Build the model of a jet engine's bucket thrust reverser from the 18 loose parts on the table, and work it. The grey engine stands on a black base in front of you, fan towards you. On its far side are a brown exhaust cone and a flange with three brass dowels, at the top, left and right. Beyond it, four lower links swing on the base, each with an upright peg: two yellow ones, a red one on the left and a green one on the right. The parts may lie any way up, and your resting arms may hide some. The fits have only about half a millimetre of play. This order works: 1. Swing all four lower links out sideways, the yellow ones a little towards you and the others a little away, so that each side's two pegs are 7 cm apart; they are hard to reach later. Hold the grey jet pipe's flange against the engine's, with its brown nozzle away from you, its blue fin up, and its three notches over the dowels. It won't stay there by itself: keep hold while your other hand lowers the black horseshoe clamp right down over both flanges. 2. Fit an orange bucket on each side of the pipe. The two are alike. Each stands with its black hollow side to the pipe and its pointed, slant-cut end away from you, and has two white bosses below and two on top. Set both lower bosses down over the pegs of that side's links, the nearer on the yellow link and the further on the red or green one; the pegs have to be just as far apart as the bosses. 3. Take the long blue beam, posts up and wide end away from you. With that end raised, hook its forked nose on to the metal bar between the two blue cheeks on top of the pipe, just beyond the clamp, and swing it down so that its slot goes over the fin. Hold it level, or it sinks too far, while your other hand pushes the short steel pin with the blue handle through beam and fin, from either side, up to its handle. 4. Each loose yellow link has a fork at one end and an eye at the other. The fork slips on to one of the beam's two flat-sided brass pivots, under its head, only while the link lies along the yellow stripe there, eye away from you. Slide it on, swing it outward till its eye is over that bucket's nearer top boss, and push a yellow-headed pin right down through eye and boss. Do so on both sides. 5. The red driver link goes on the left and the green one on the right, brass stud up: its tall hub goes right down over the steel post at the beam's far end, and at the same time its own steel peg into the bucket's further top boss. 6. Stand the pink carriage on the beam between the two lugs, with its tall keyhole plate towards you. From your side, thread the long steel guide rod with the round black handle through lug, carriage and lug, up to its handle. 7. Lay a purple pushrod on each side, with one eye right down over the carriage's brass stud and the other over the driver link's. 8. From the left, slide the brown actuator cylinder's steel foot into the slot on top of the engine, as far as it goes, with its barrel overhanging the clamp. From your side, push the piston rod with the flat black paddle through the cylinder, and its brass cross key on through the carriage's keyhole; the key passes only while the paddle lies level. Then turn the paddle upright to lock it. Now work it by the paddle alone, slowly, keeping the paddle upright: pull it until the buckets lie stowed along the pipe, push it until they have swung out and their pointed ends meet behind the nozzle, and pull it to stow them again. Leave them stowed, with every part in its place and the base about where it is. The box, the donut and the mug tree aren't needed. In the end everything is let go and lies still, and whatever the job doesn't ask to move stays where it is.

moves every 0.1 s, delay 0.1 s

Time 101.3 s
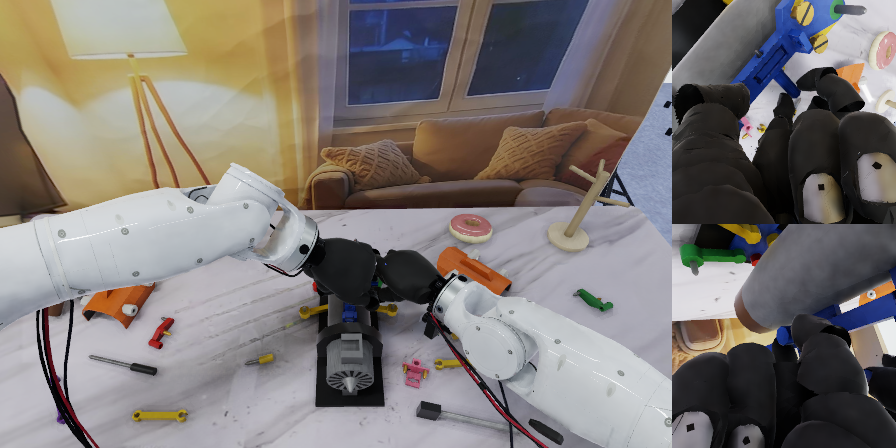C546 R514640352433573512501518402009e601595254 L506632342503597523600497500027e410566287

R500500500499500499518 L493500501500495498500
R502500500499500499518 L486500502499491496500
R504501500500500500511 L479502502499487494500
R508501502 L476501502499485492500
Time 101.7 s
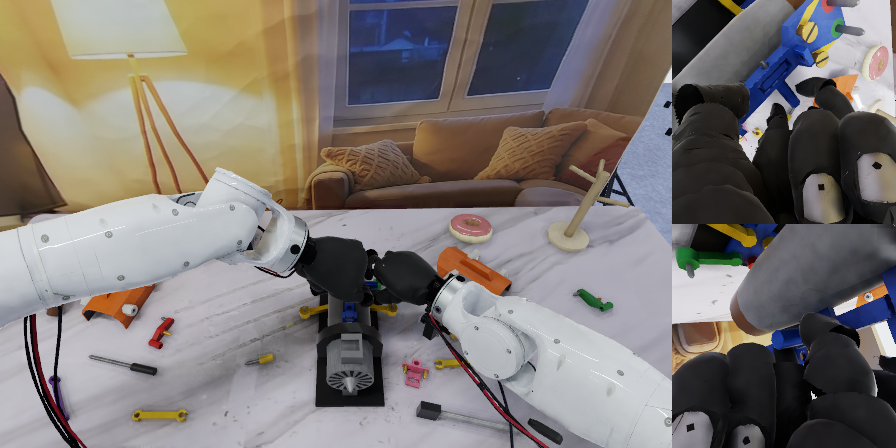C546 R514640351433573511503517402020e601595254 L501632344505597524599492512027e405568283

R510499502 L473502501499484491500
R511496502 L472503502499483491500
R512491502 L473504501498484491500
R513488502 L473503501498484491500
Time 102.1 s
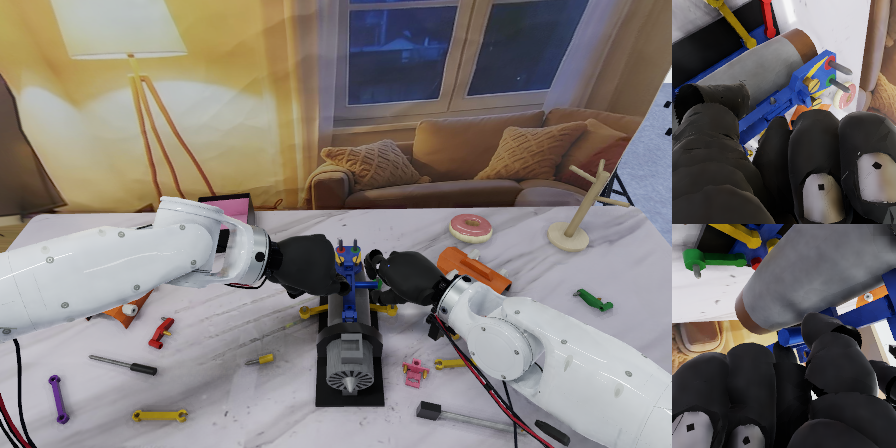C546 R516640350433573511503517402021e602594253 L491632345512596524593481532027e396570276

R517485501 L472503501498483491500
R519482501 L472503501498483492500
R524488506500505501500 L473504501499483492500
R527495511499510501500 L474504501499483491500
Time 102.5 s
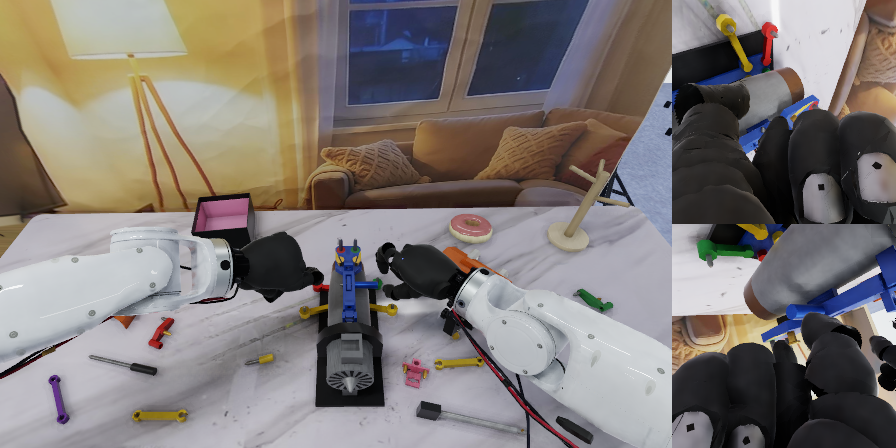C546 R521635350433573511502517401021e606591251 L480633347518595526579470554027e389572267

R533502514498513501500 L475504500498484492500
R536502516498514502500 L475504500498485493500
R529502513498512501500 L484502500499490495500
R529503513498512501500 L484503500499491495500
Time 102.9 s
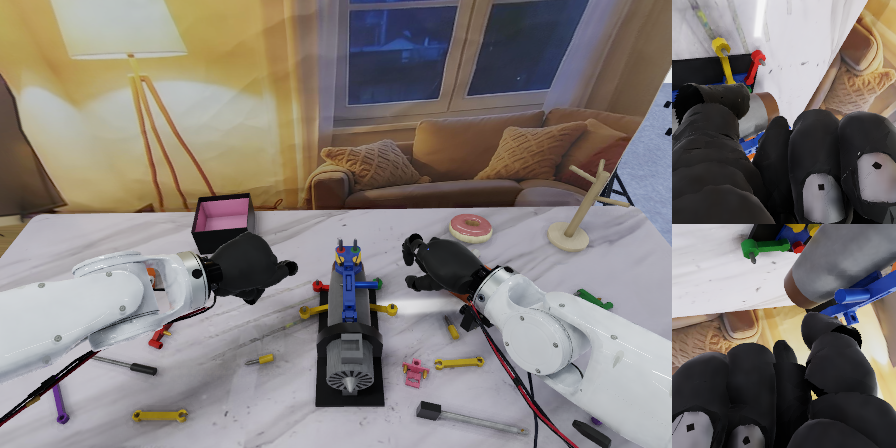C546 R534635355434572521484513402021e608590248 L470634348522593529560463571027e384572259

R533503515498514502500 L482502501499488493500
R531503514499512501500 L482503501499489494500
R532504513499512501500 L484503500499490494500
R535505515498514501500 L481502501499488493500
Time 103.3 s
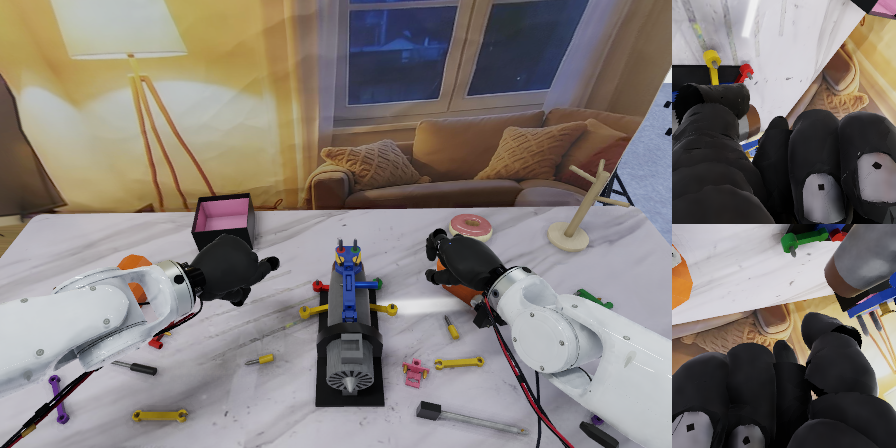C546 R542636359435571528470510405021e609590247 L464634349526591532546459579027e382572255

R532505513498513501500 L483503500499490495500
R531504513498513501500 L484503500499490495500
R534507515498514502500 L482502501499487493500
R530506513499512501500e495508498 L484503501499489495500
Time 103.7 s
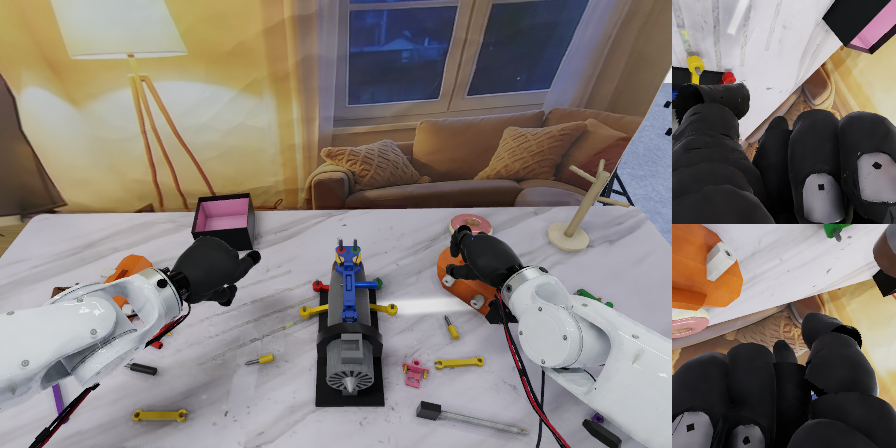C546 R555639364440571538452506413021e608591246 L455634350528589536525456586027e380573252

R530508513498512501500e494509498 L484503500499490495500
R533510514498514502500 L482502501499488493500
R530509513498513501500 L484503501499490494500
R528512512498512501500 L483503501499489494500
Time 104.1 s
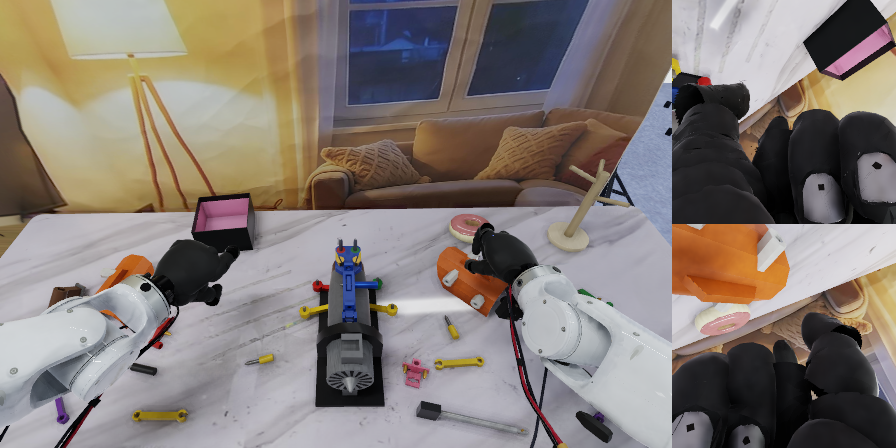C546 R564643368445571544440503420021e606594246 L449635351530587539510456589027e379573249

R530515514498512502500 L479503502499486493500
R526511511499509501500 L485503501499490495500
R516512510500505500500 L485503501499490495500
R510516510 L478502503499486492500
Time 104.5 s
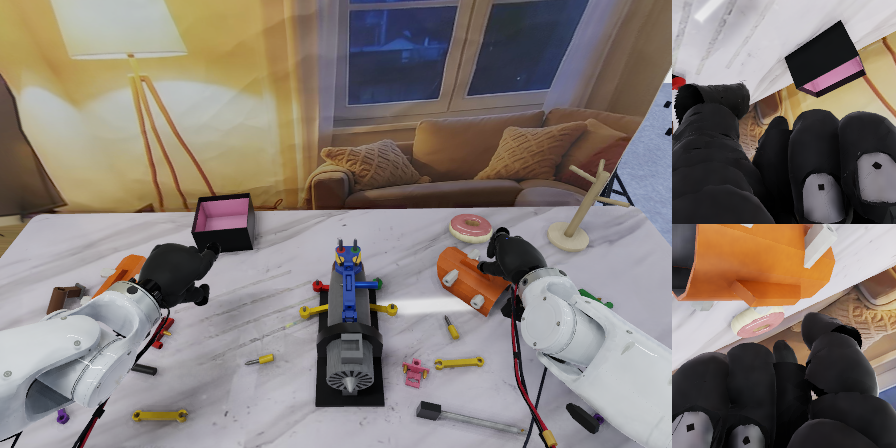C546 R573649372449571549431500428021e603596248 L442636352530585543491457590027e379574247

R508512507 L474503502499483491500e500508491
R507504503 L473504502499483492500e501509492
R505498502 L475505502499483491500
R504498502 L477505503499484491500
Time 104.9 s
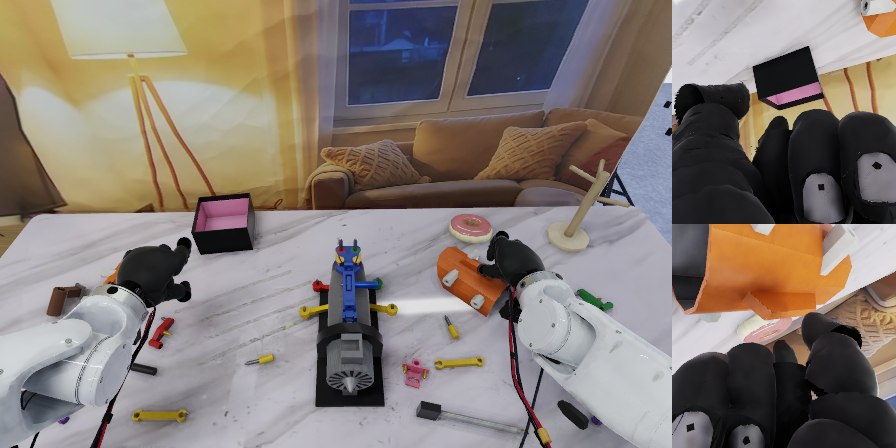C546 R574653374449571549430499429021e600598249 L431637353529582549465461585027e379576245

R504498502 L477505503499484491500
R504498502 L476505503499483491500
R504499501 L476505503499483491500
R503499501 L476504504499484491500
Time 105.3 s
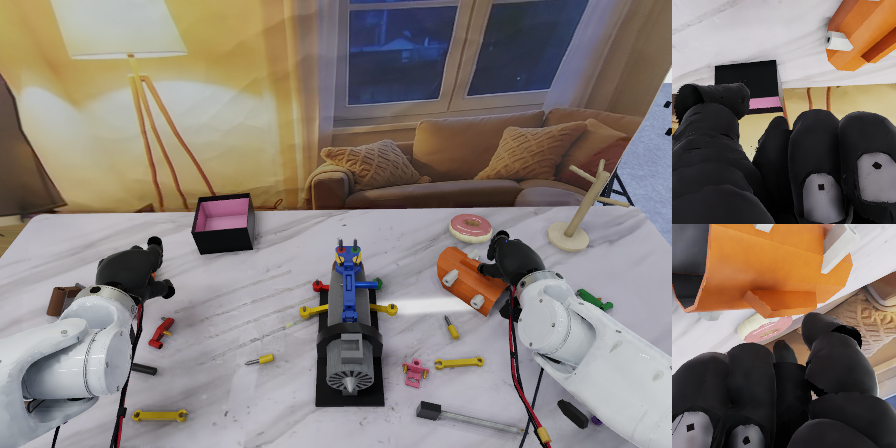C546 R574652374450571549430500429021e600598249 L420639355527579555441468574027e380579244

R502499501 L476505504499484491500
L476505504499483491500
L476505504499483491500
L476505504499483491500
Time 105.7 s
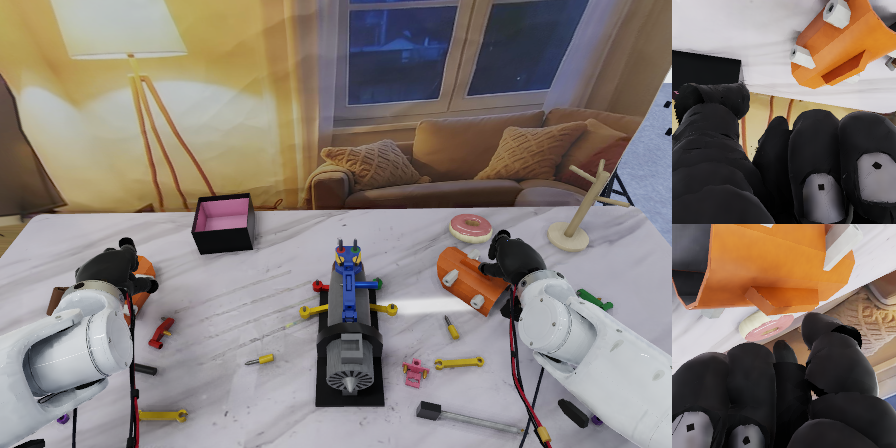C546 R574652374450571550429500429021e600598250 L410640356523577560421479557027e381583243

L476506504499483491500
L476506505500483491500
L476507505500483491500
L475508504499483490500
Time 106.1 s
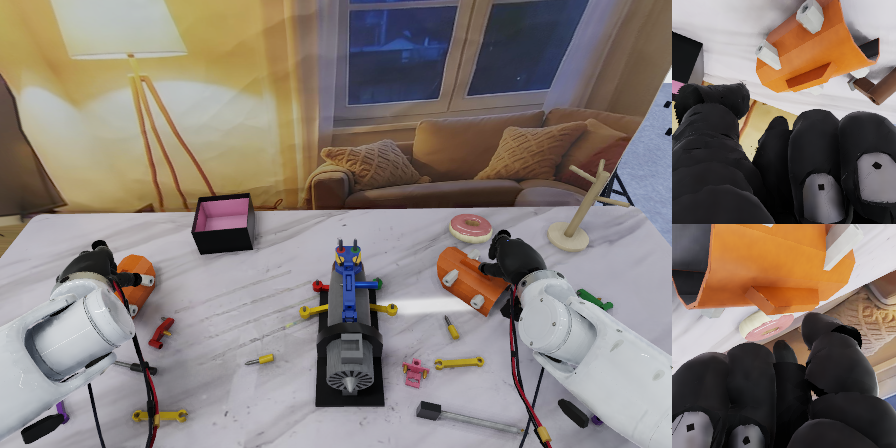C546 R575652374450571550429500429021e600598250 L398643359516575564406492533027e385589244

L476508504499488493500
L478507504500493496500
L482508503500496497500
L486506503500497498500
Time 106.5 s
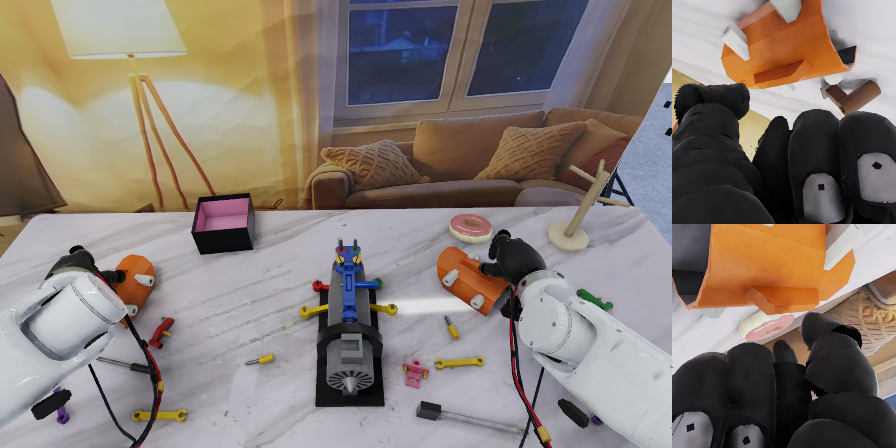C546 R575652374450571550429500429021e600598250 L389646360513574566402499521027e387592245

L493504502
L497504503
L498506503
L497508502
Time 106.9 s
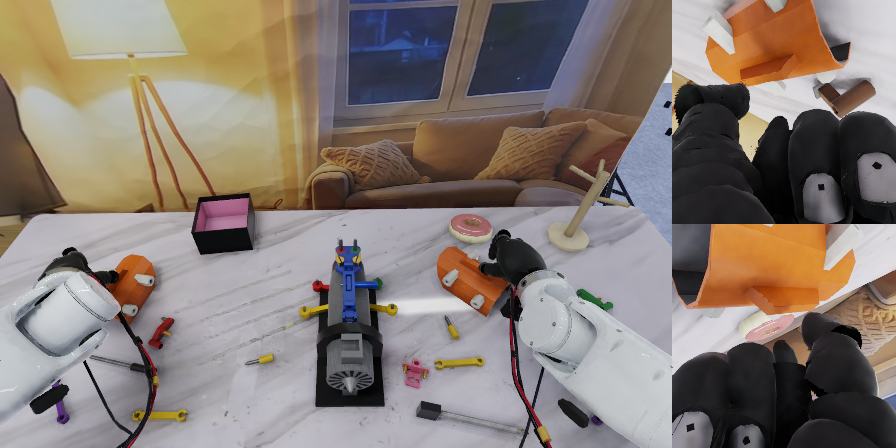C546 R575652374450571550429500429021e600598250 L386648361513574566402499520027e388592245

L498508502
L498507502
L498506502
L499506502
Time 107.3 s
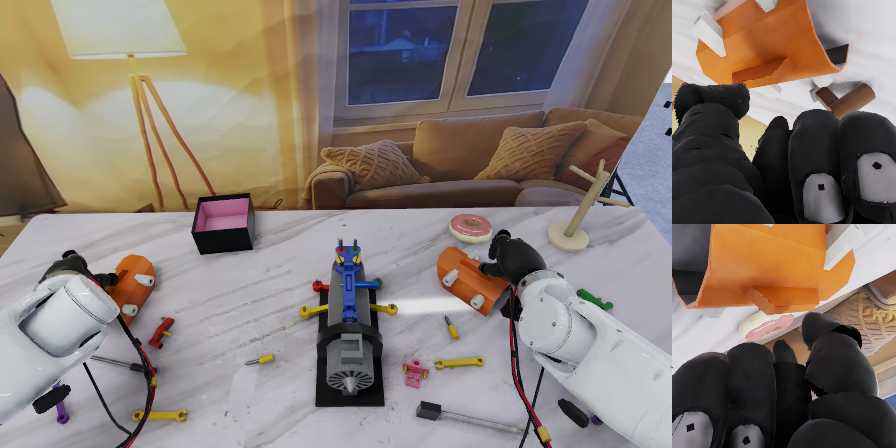C546 R575652374450571550429500429021e600598250 L384650361513574566402499520027e388592246

L501504502
L502501501
L502500501
hold
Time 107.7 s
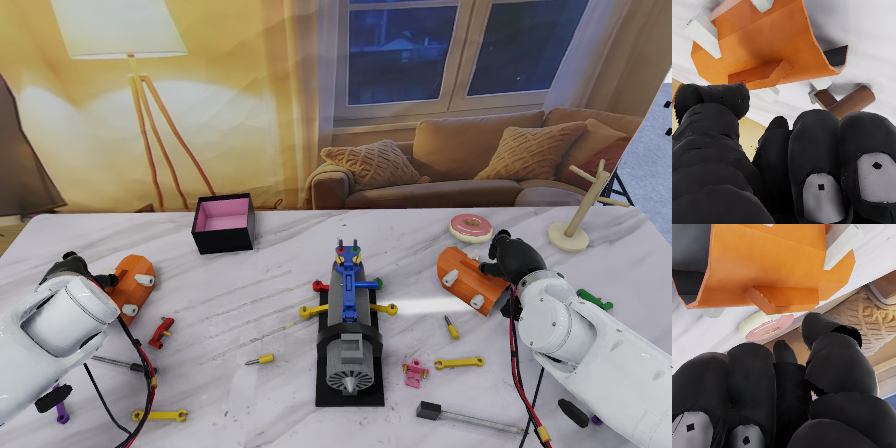C546 R575652374450571550429500429021e600598250 L384651362513574566402500520027e389593247

hold
L502500500
hold
R498506501 L501506503
R496511502499499500500 L500512506
R493515503 L500516507
R494515503 L500515506501501500500
R495513502 L501513505
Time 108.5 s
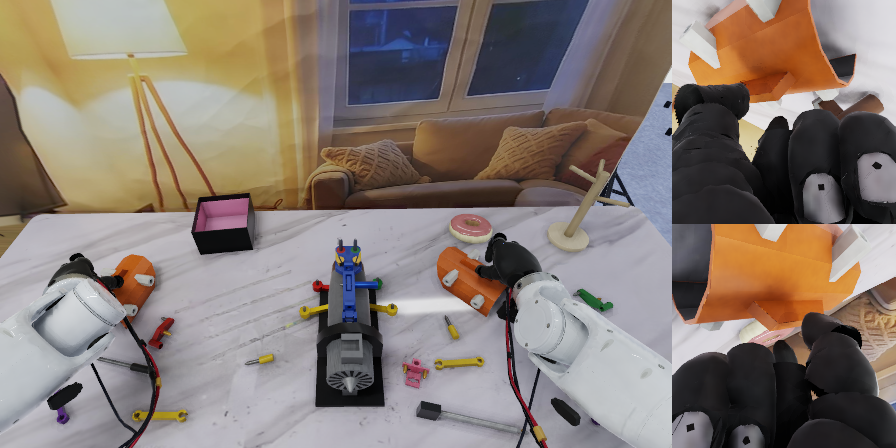C546 R574656375450571549430500429021e598599251 L384656364514574566402500520027e391595249

R497508501 L499508502
R497506501 L500506502
R496506501 L500506502
R496507501 L501507502
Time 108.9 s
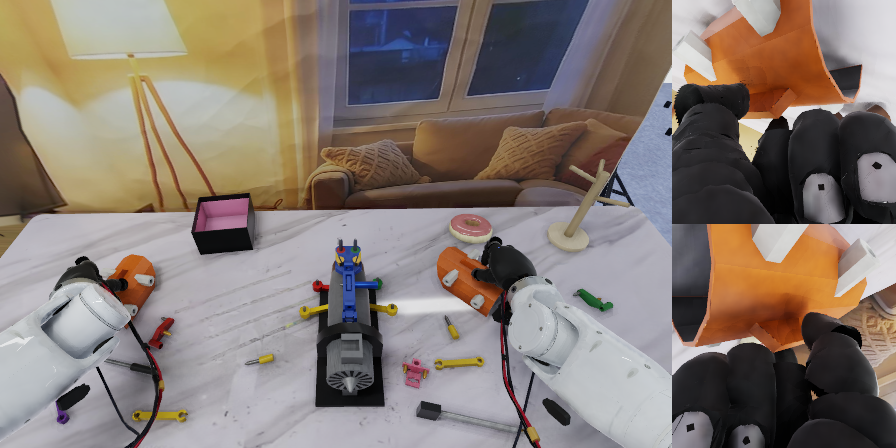C546 R573659376450571549430499429021e596600253 L384659365514574566402500521027e393596250

R497506501 L500505502
R496502502500500501492 L499501504500500501487
R494500503500500501492 L500498505500500501487
R495500503500499500483 L501498504500500500480
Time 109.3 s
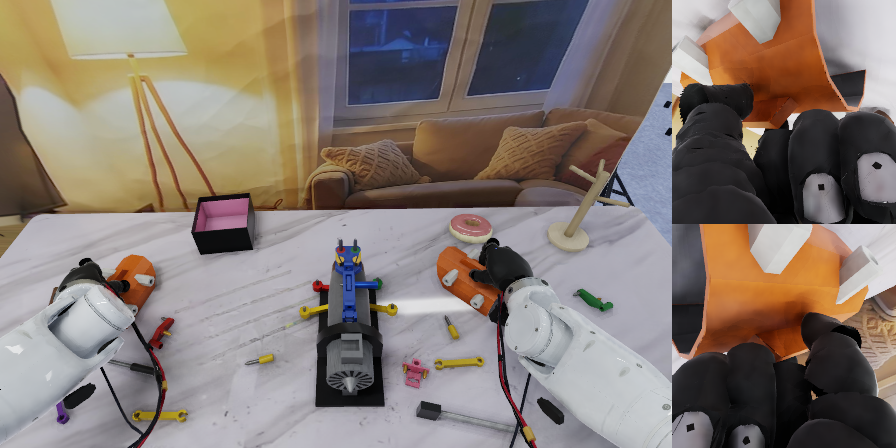C546 R572660377449571549430499429016e594601254 L385661367514574566402499521016e395597251

R497501501499499500486 L500500502500499500486
R499503499499500500492 L500500501500499500495
R499503498499500500493 L500500500500500500495
R499503498500500500493 L500501499500500500495
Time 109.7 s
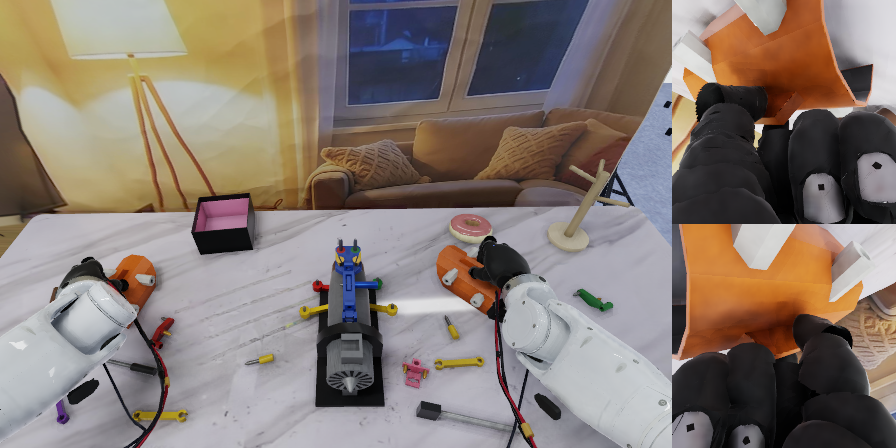C546 R571660378449571549430499429011e594601254 L385660367513573567402499521009e395597252

R499503498 L499501499
R499503498 L499500499
R499502498
R499502499
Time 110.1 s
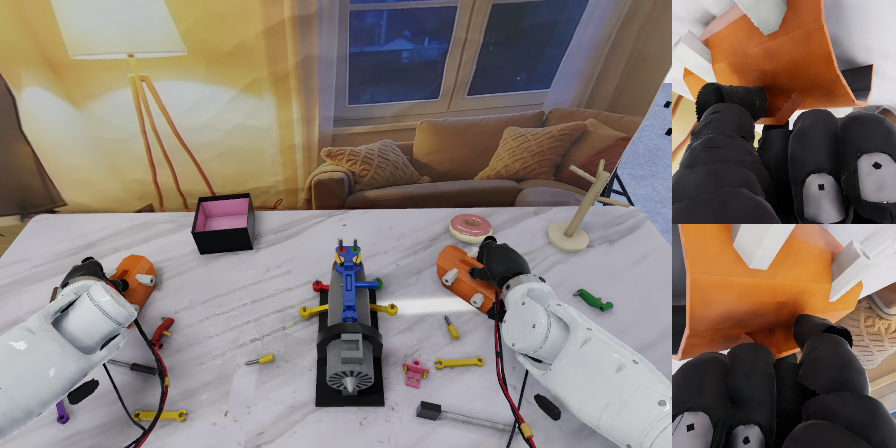C546 R571660378449571550430500429011e595601254 L385660367513573567402499521009e394596252

R499502499
R499502499
R499502499
R499502499
R499502499
R499502499
R499502499
R499502499
R499488499 L500486500
R499474499 L501472500
R496471501496501506494 L514471504498502492495
R493474504493502513494 L528479505496503484495
R491479505492503515494 L534483505495503482495
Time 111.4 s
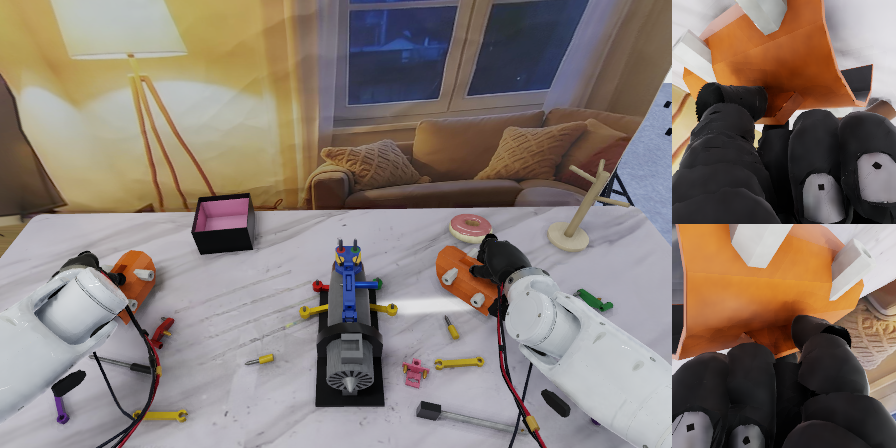C546 R569655375443570543430486430010e597599253 L390653366523575562403512521009e391593251

R491479506492504514494 L534485505495503482495
R489481505491503515494 L535488506495503482495
R487481506492503515494 L534488506496503482495
R488483506492503515494 L536490506496502482495
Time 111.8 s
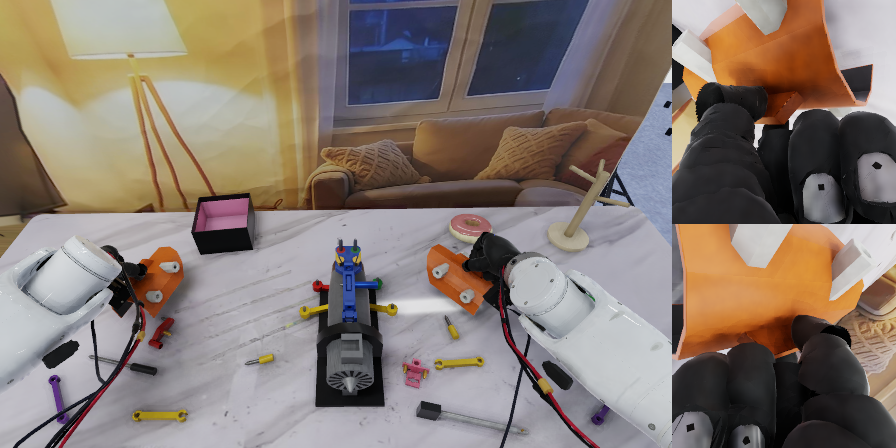C546 R564653375431564535432460438010e597598254 L404650367544572554411539523009e391590254

R487485506491503515494 L537492506495503482495
R489487506491504515494 L537493505495503482495e504495513
R489487506491504515494 L535494505495502482495
R489488505491504515494 L536496505494503482495
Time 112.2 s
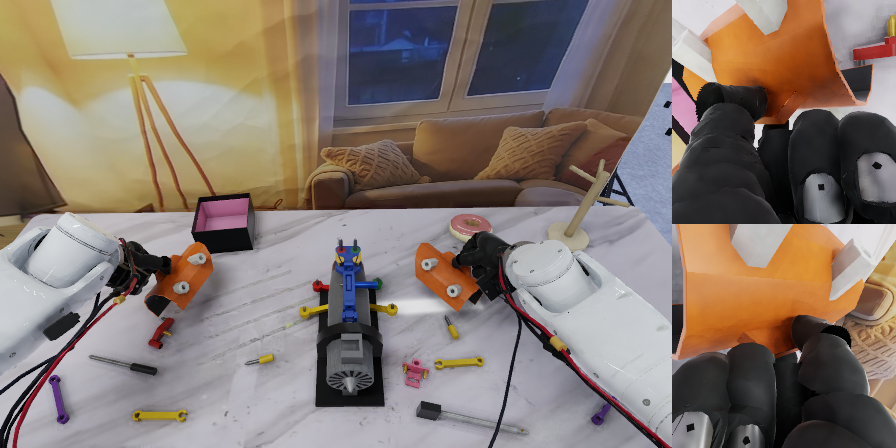C546 R558651374421554529440439448009e595598257 L417649367562563547423560521009e392590257

R489489506491504515494 L537496505494503481495
R489490506491504515494 L537496505495503481495
R489490506491504515494 L536497505495503482495
R489491505491504515494 L536498505495502482495
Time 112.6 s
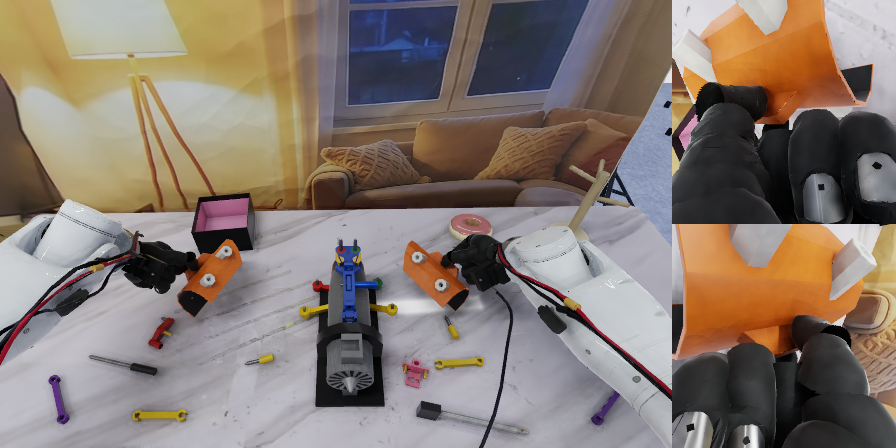C546 R552651373411538525456418464009e591599261 L433648368580546538445582516009e396590262

R489491505491504515494 L537498505494502482495
R489492505491504515494 L537498504494503481495e513497517
R489492506491504515494 L537498504495503481495e514496518
R489493505490504515494 L535500504494503483495
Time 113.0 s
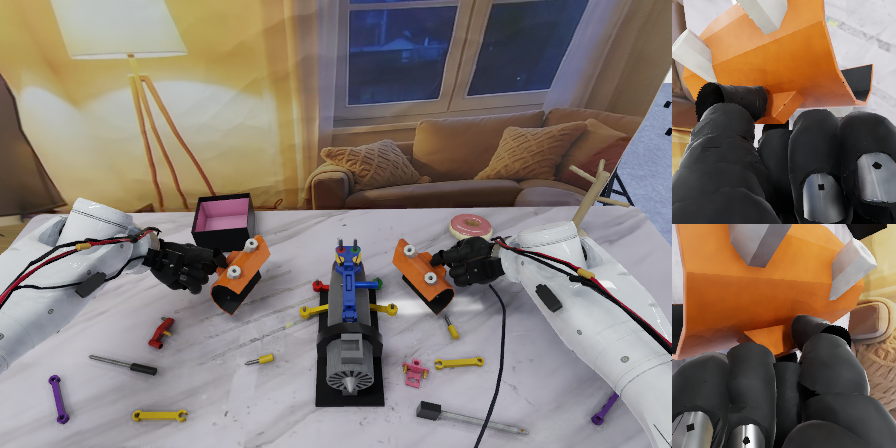C546 R547651373406523524471407478009e587599264 L446648368590528532468594510009e401590267

R489493505490504515494 L537500503494503482495
R489493506490504515494 L538499504494502482495
R490493506491503514494 L535501503494502483495
R495493506496502509494 L524500503497502489495
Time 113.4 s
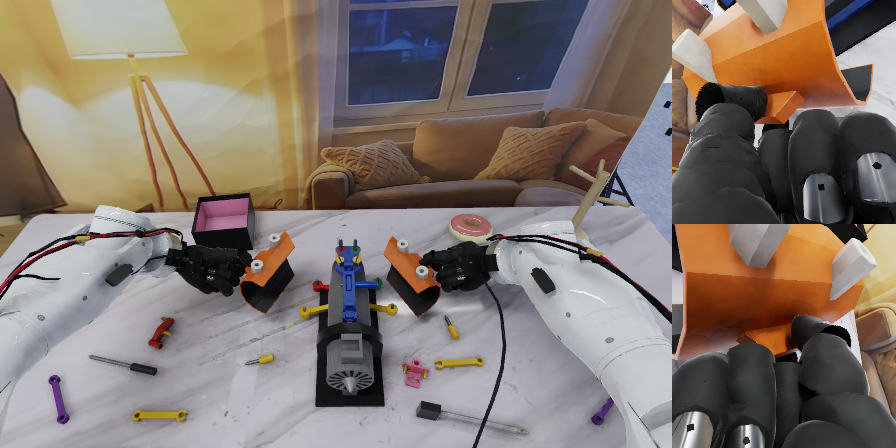C546 R541652372404507526491400495009e583599268 L460649368596507527493600501009e409590274

R493494505499502504494 L519501502499501496495
R489494504 L520500502
R486495503500501502494 L523499501
R490495503 L520499500
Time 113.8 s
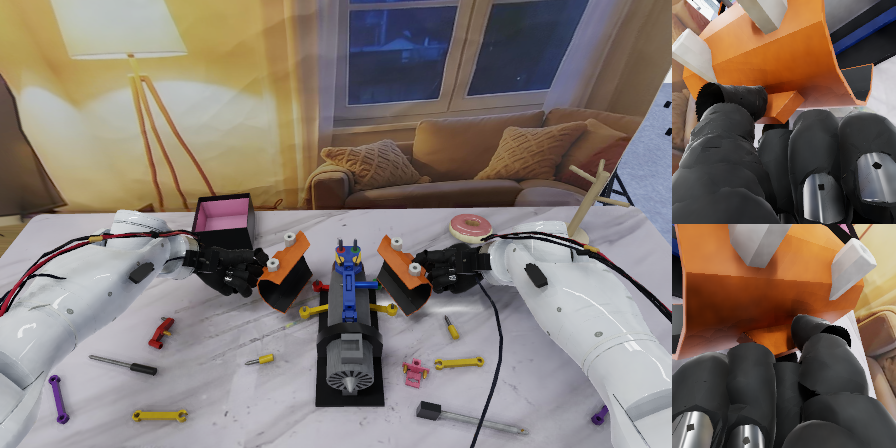C546 R537652372404502527497400499009e580599270 L468650369596501527499600499009e415591277

R493495503 L515499500
R495495503501500501494 L513499500
R494495503 L511499500
R495495504 L511499499
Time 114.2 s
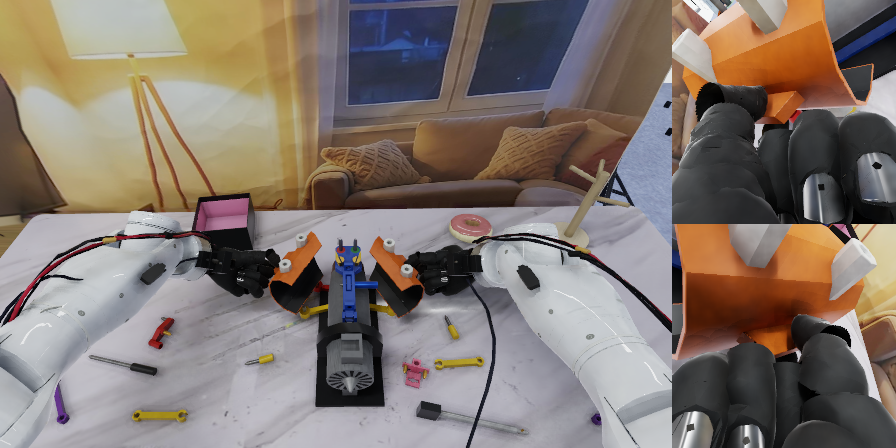C546 R534653372404501527499400500009e579600270 L473650369596501526499600499009e417592277

R494495504 L511500499
R494495504 L511500500
R495495503 L509499500
R496494503 L506498500
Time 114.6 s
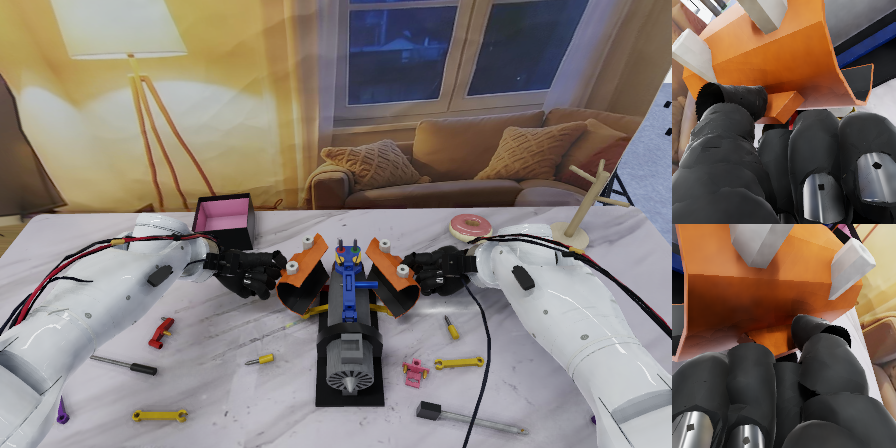C546 R532653372404502527498400500009e578600270 L476651368596501526499600499009e418593276

R498494503e504497501 L503498500
R499494504e504497501 L503498501
R500494504 L502498501
R501493505 L502498501
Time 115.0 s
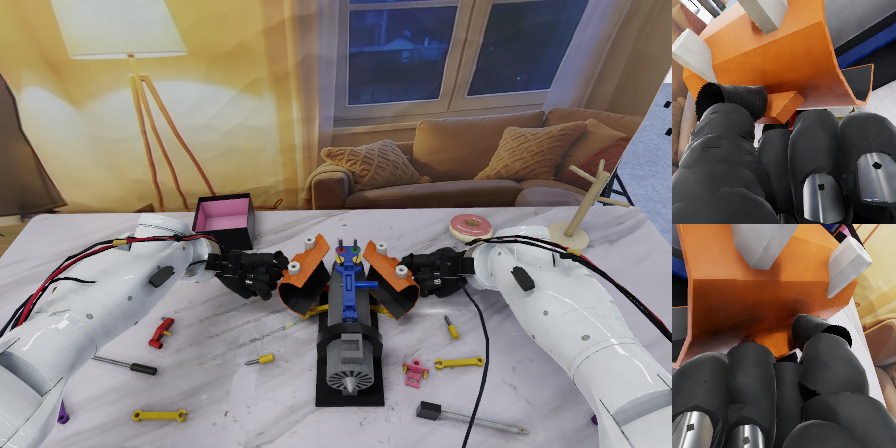C546 R531653371404501527499400501010e578600270 L476651368596501526499600499009e418593276

R501494504 L502498501
R501496502 L502498501
R500498501
hold
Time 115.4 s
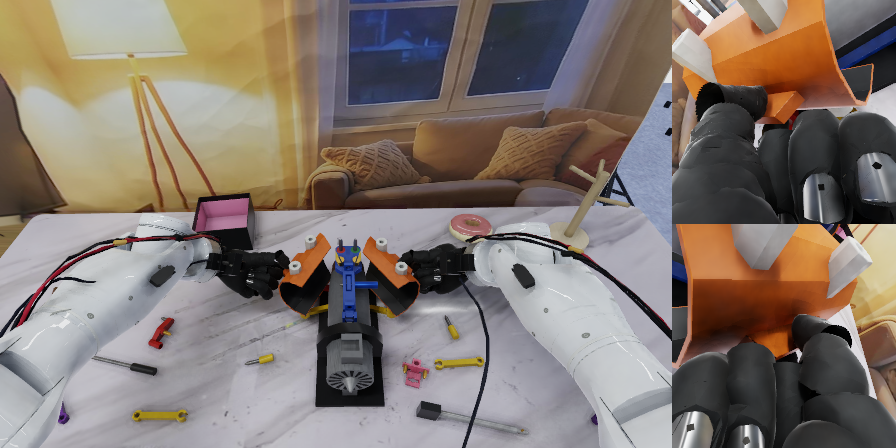C546 R531652372404501527499400499010e578600270 L477651368597501526499600499009e418593276

hold
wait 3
R501496500
R501492500
R504491501500501501494
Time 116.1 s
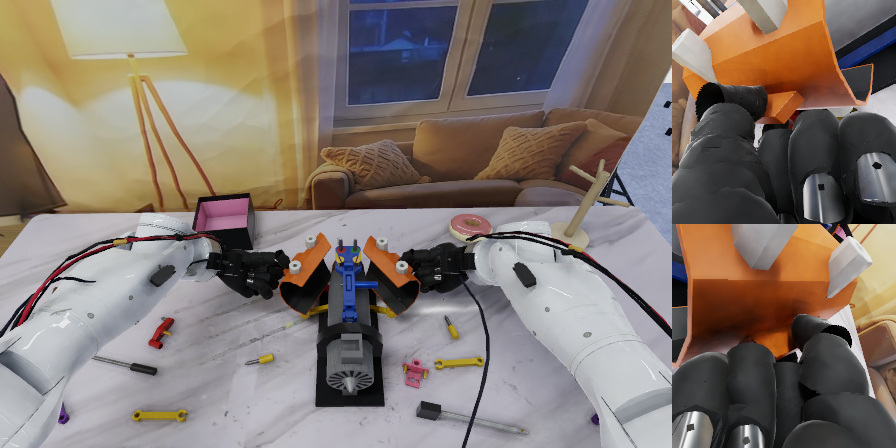C546 R531651373404501527499400499010e579599270 L477651368597501526499600499009e418593277

R507494502500502502494
R509497502500503502494
R509499502500503503494
R508499502500503503494
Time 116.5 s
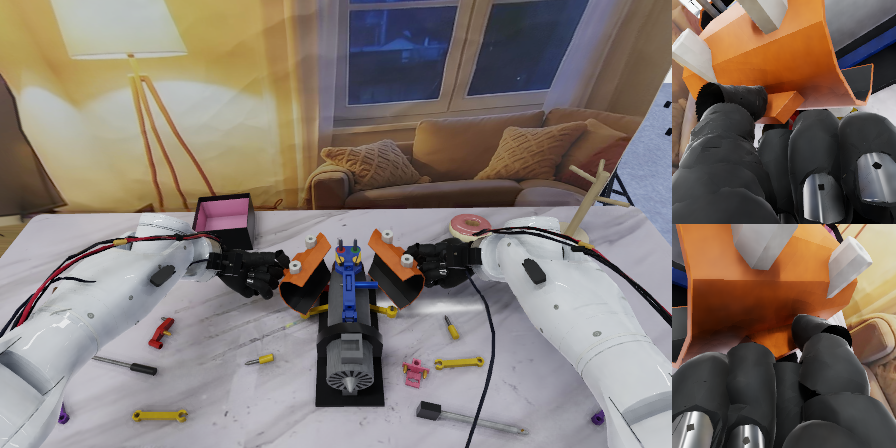C546 R534648374405498530502400499010e580599269 L477651368597501526499600499009e418593277

R506500501e507497499
R506501501500502501494e507497499
R507502501500502500494
R506500501
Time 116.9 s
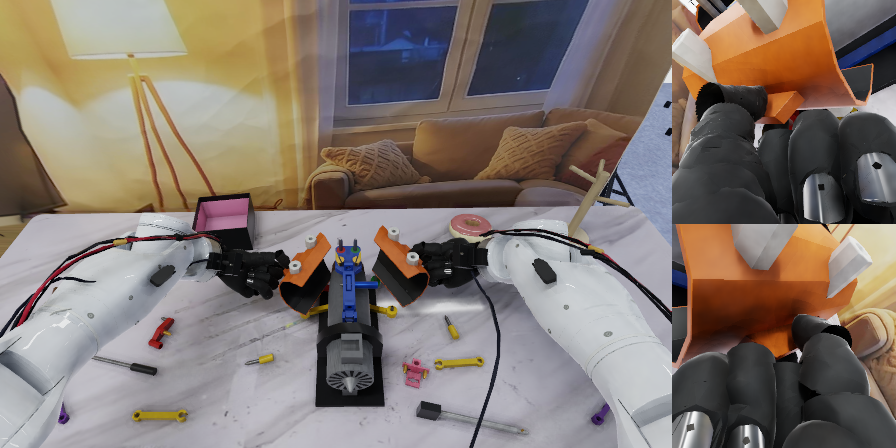C546 R536647375406496533504400498010e582599269 L477651368597501526499600499009e418593277

R504500500
R502501500
hold
hold
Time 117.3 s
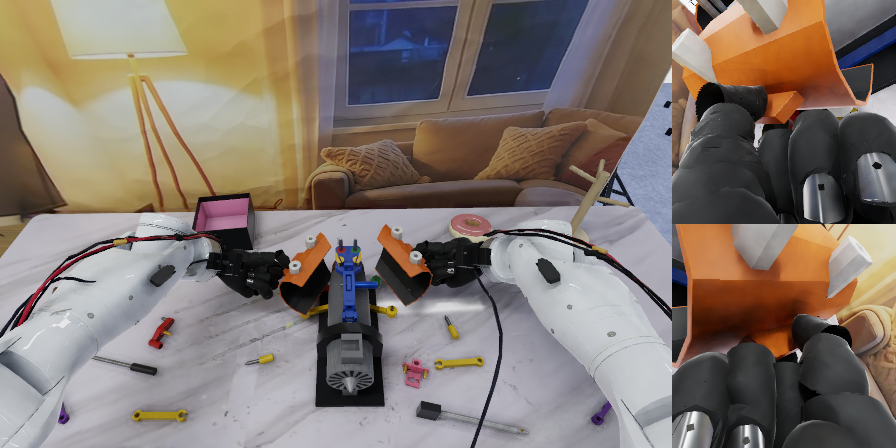C546 R538647375406496534504400498010e582599269 L477651368597501526499600499009e418593277

hold
hold
L500502501501499500495
L500504502
R495502499 L503506499
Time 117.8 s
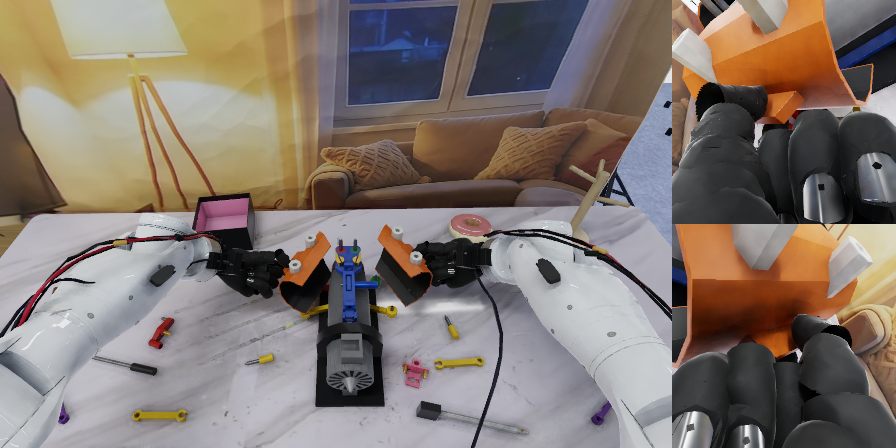C546 R538648375406495534504400499010e582599268 L477651369596500527500600501009e418594277

R490504498500502501494 L506506498
R485507496499503501494 L505508498
R483508495499502502494 L504509498
R484508496 L501511497
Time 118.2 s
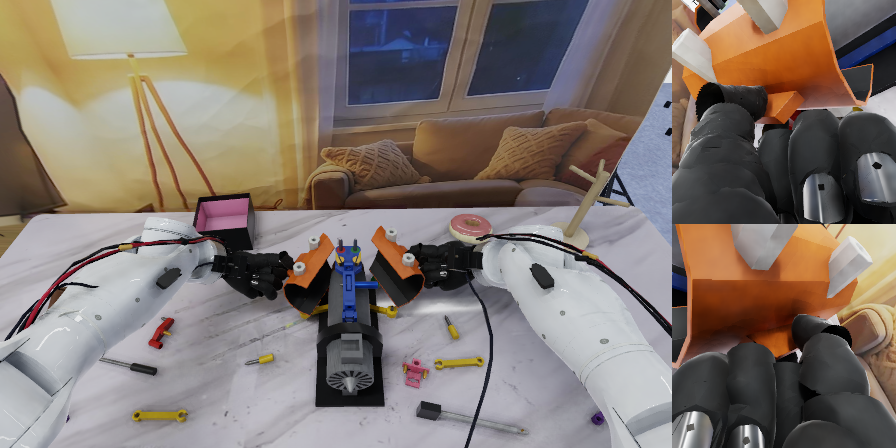C546 R533649374407494537506400499010e580601267 L478653369596500527500600501009e420594277

R486508497500501501494 L501511498
R492506499498501500494 L499512498
R496504500496500499494e501495506 L499513496
R498502503494500497494e501491510 L499513495
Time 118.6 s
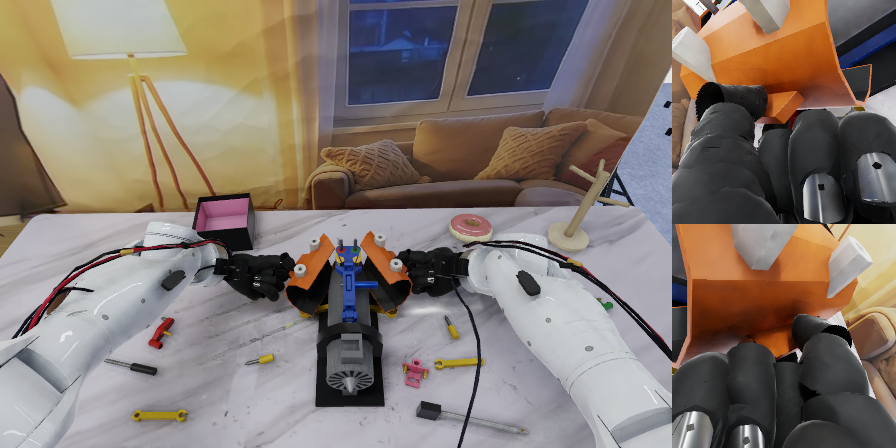C546 R529652374408494538507400500010e577602267 L479654370596498527502600502009e422594278

R499503503494500495494 L499512494
R498502503495500497494 L499512494498500502496
R498502503496500498494 L499512494498500502496
R500502500497500498494 L499512494498500502496
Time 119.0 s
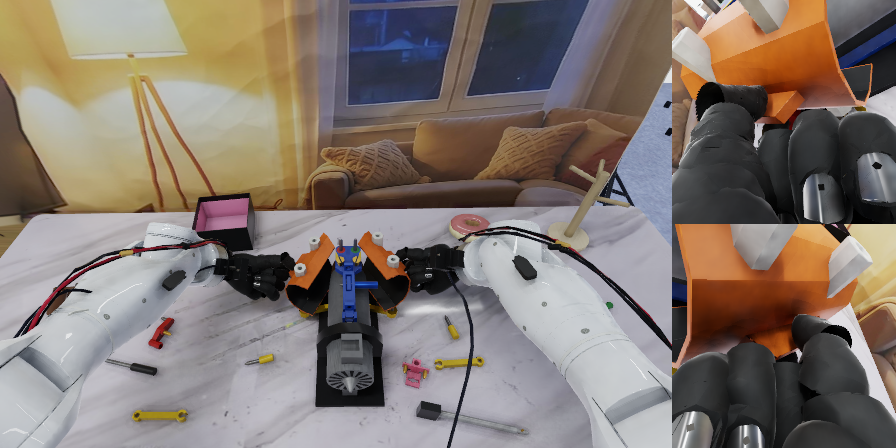C546 R529652375408501538502400508009e577600270 L479654370596497528502600502009e422594278

R501501497 L499512494498500502496
R501501495 L499512493498500502496
R502501493e511499496 L499512493498500502496
R502502493e512498496 L498512493497501502496
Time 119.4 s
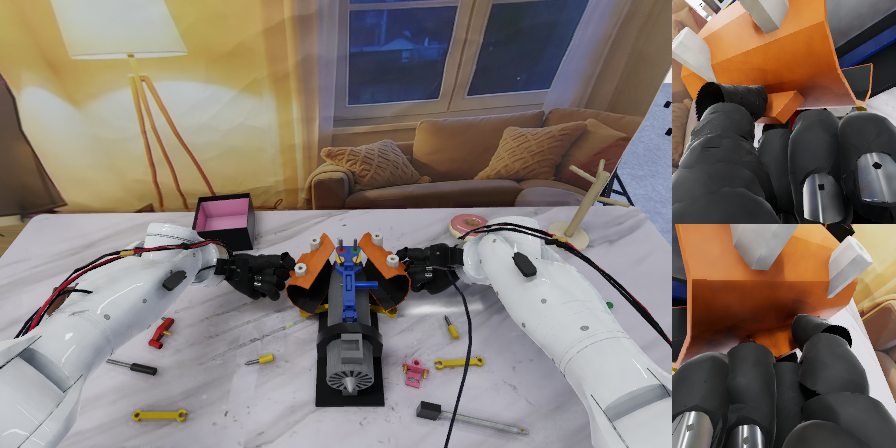C546 R529652374408502538502400510009e577600271 L479654370596497528502600503009e422594278

R502504493 L497512494497500502496
R500501496 L497512495498500503496
R500502497 L498512494498500503496
R500502498 L497512494498500503496
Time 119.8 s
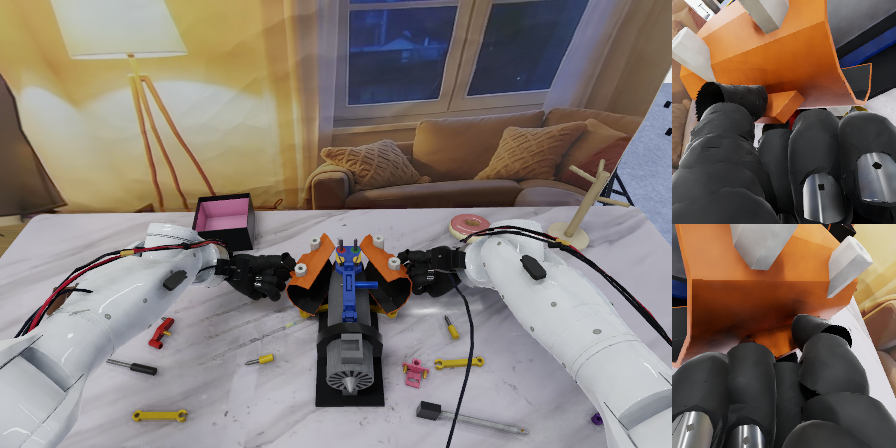C546 R529652373408503538501400509009e580599269 L479654370596497528502600502009e422594278

R500502498 L497512494
R500502498 L497512494
R500502498 L497512494
L497512494
L497512494
L497512494
L497512494
L497512494
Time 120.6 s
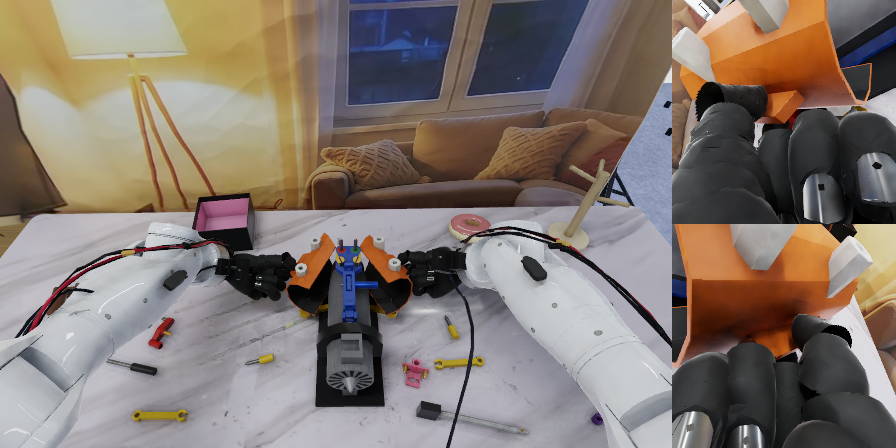C546 R529653372408503538501400510009e580599269 L479654370596497528502600502009e422594278

L497512494
L497512494
L497512494
L498508495499500501496
R500500500500499500494 L499505497
R500501499502499500494 L500501499
R500502498504499501494 L501497500499500500496
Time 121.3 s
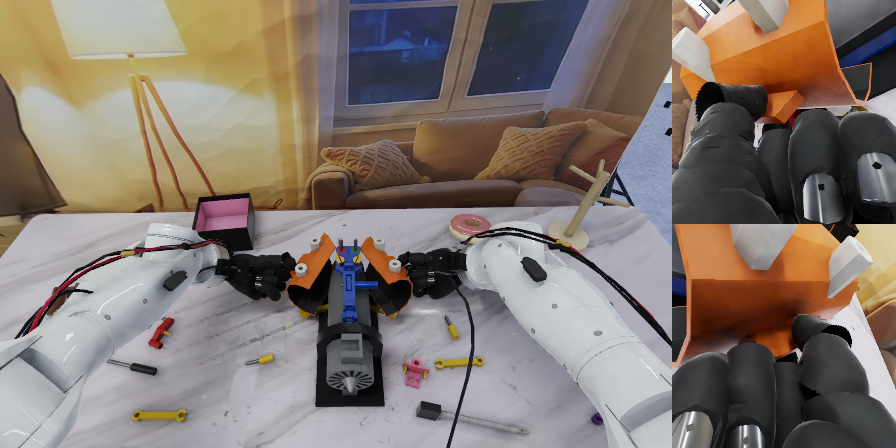C546 R530653372407503538501400509009e580600269 L479654370596498528502600502008e422594278

R500503497506499502494 L497495500
R501505495506499502494 L493494500
R501506495504500502494e508500495 L489494501500501501496
R501506497e506498498 L488496501499501502496
